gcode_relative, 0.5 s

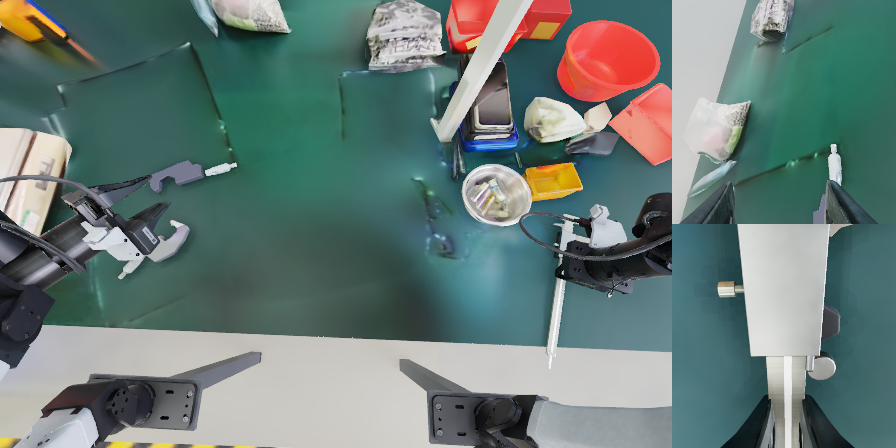R 260 -481 19, 3 0 -100, -28 -96 -1, 15. L 325 251 201, 78 -53 -34, -53 -26 -81, 45. Camera 147 -50 624, 31 3 -95, 4 -100 -2

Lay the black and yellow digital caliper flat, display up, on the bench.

T1 G91 G1 X0.0 Y0.5 Z41.7 A0.1 B0.0 C0.0 S0.0
T2 G91 G1 X0.0 Y0.0 Z0.0 A0.0 B0.0 C0.0 S44.3
